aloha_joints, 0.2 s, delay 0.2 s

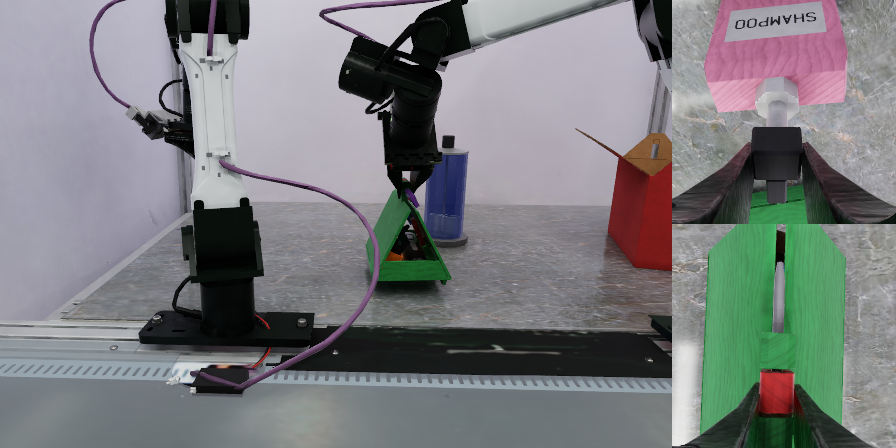R joints 72 115 98 -54 45 62, 223 80 148, 75 1 -66, 4 -100 2, 14. L joints 19 102 90 -77 -3 -59, 306 391 147, 1 7 -100, 98 -20 0, 21. Camera -551 157 300, 96 4 -26, 4 -100 0
[0.339, 1.775, 1.578, -1.337, -0.057, -1.036, 0.25, 1.261, 2.001, 1.703, -0.945, 0.793, 1.083, 0.16]

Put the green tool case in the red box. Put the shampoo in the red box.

[0.336, 1.768, 1.466, -1.228, -0.057, -1.038, 0.00, 1.212, 1.663, 1.506, -0.914, 0.766, 0.891, 0.00]
